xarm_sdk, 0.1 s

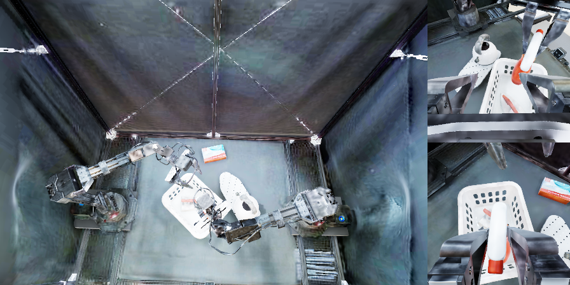R -20 36 255, 55 43 -71, 63 -78 1, 19. L 81 72 288, -38 -70 -60, -87 48 -1, 62. Camera -235 6 1261, 45 -1 -89, 3 -100 2
right.set_servo_cartesian([-20.4, 36.1, 254.6, 178.9, -44.5, 39.9])
right.set_gripper_position(264)
left.set_servo_cartesian([80.9, 71.7, 288.4, -179.5, -52.9, -119.4])
left.set_gripper_position(850)

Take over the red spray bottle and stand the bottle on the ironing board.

right.set_servo_cartesian([-1.3, 25.4, 288.6, 179.9, -44.6, 46.0])
right.set_gripper_position(0)
left.set_servo_cartesian([80.8, 71.7, 288.2, -179.6, -52.8, -119.3])
